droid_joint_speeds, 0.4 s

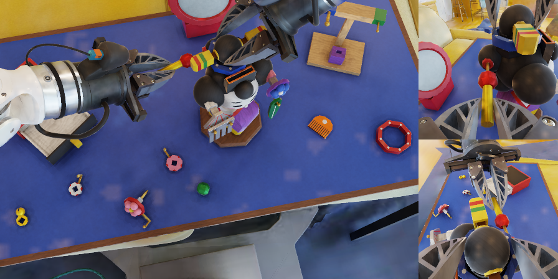R joints 15 -41 -33 -85 67 -1 58, 437 -58 438, -7 76 -65, 100 9 0, 45. L joints -1 -25 32 -104 -68 -7 -24, 441 47 387, 32 -83 -45, -94 -34 -3, 11. Camera 78 31 1036, 34 -5 -94, -15 -99 0

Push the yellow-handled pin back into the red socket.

[0.00, 0.00, 0.00, 0.00, 0.00, 0.00, 0.00, 1.00, 0.01, -0.08, -0.02, 0.02, -0.03, 0.01, 0.05, 1.00]
